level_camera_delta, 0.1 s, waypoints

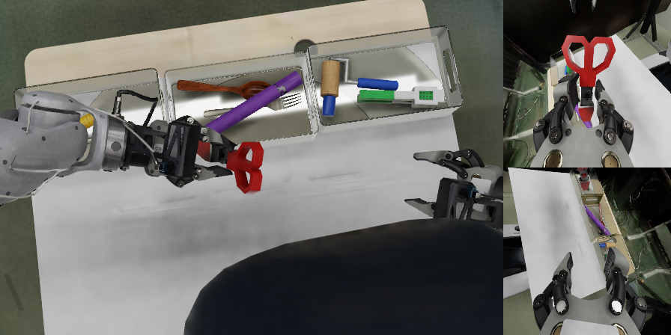R 230 847 120, -79 54 29, 16 -28 95, 60. L -37 860 151, 93 36 -6, -17 27 -95, 27. Camera 1117, 0 99 16, 100 0 0

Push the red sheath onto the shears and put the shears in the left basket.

R513506506493507496499 L452526528496490522473
